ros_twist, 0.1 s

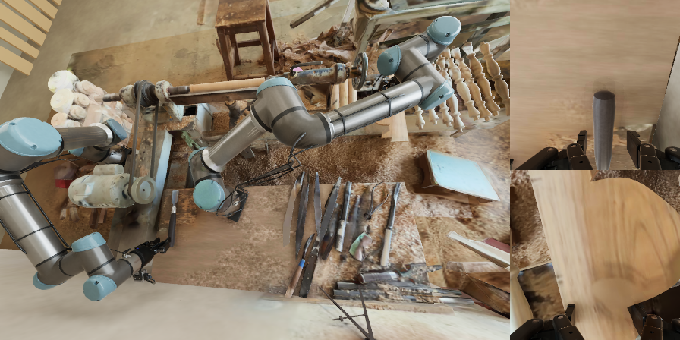R 679 -940 108, 5 1 -100, -6 100 1, 67. L -263 -196 73, 35 14 -93, -39 92 0, 50. Camera 8 -715 900, 20 27 -94, 36 -92 -18

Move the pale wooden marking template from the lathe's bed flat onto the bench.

right_twist: {linear: {x: -0.002, y: 0.007, z: 0.036}, angular: {x: 0.00, y: 0.00, z: 0.00}}
right_gripper: {position: 0.027}
left_twist: {linear: {x: 0.000, y: 0.000, z: 0.000}, angular: {x: 0.00, y: 0.00, z: 0.00}}
left_gripper: {position: 0.050}
